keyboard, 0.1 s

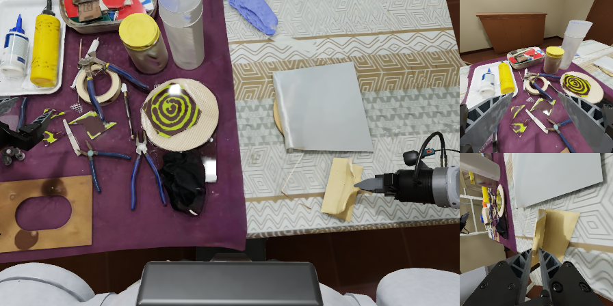R 290 768 109, -73 68 9, 68 73 -7, 8. L -401 662 251, 30 59 75, 93 -1 -36, 78. Camera 845, 0 97 24, 100 0 0

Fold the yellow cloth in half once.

R> d4 f3 j2 x8
